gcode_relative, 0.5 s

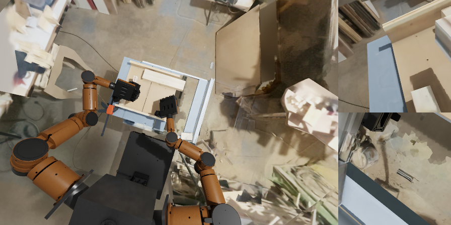R 518 -69 36, -20 -24 -95, -97 18 16, 28, tips -96 -78 145, -97 -115 146, -64 -120 143, -37 -90 43, -19 -109 34. L 570 229 112, 47 17 -86, 43 -90 6, 25, tips -94 78 145, -96 114 145, -61 116 141, -38 91 41, -18 109 34. Camera 423 -108 1154, 6 2 -100, 30 -95 0

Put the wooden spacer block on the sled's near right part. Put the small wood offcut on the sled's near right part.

T1 G91 G1 X-3.6 Y0.4 Z1.7 A0.0 B0.0 C0.0 S55.5
T1 M100 (thumb) -0.2 4.7 4.6
T1 M100 (index) -11.2 -16.1 7.3
T1 M100 (middle) -19.2 -28.0 8.5
T2 G91 G1 X-5.0 Y-18.3 Z-1.6 A0.6 B0.4 C0.0 S22.6
